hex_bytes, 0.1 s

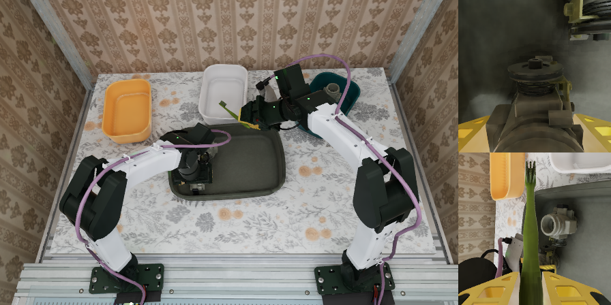R 6 743 535, -78 59 22, 62 78 10, 16. L -148 911 439, 0 99 17, 100 0 4, 59. Camera 956, -4 86 50, 100 5 0

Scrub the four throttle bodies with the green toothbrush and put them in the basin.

7FC804801800800800FFF8008008007FA7F98003CB
